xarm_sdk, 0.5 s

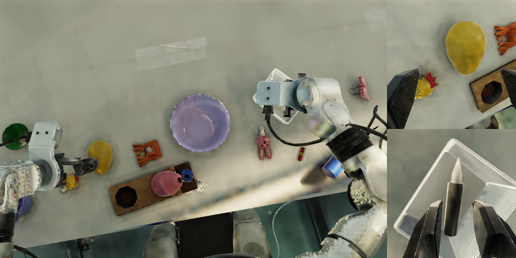R 359 -221 37, 31 14 -94, 94 -19 28, 29. L 275 234 84, 21 -34 -92, -19 -93 30, 77. Camera 146 16 822, 21 -3 -98, -16 -99 0
right.set_servo_cartesian([358.7, -221.1, 37.0, 163.5, -10.9, 82.0])
right.set_gripper_position(303)
left.set_servo_cartesian([274.8, 233.7, 83.7, 161.7, -15.2, -6.5])
left.set_gripper_position(809)

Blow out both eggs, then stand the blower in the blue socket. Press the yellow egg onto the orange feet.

right.set_servo_cartesian([334.0, -230.1, 80.8, 164.7, -9.1, 84.7])
right.set_gripper_position(708)
left.set_servo_cartesian([277.9, 219.4, 87.6, 181.9, -27.5, -57.5])
left.set_gripper_position(818)
